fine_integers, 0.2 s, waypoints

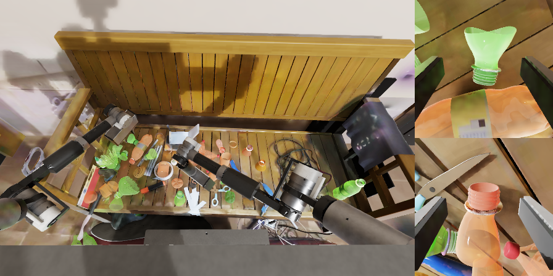R 467 12 49, 10 -27 -96, 65 75 -15, 48. L 693 393 81, 23 14 -96, 84 -52 13, 50. Base. Head 0 57. Camera 145 -1 920, 54 0 -84, 0 -100 0
46681,1174,4921,9972,27622,-3349,4798,69280,39336,8099,-27026,-15373,-4270,5023,0,0,0,-6,9980

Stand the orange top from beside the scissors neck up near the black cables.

47160,652,3663,9946,27506,-3435,4664,69340,39249,7926,-27026,-15373,-4270,5013,-14,12,-6,1,9971
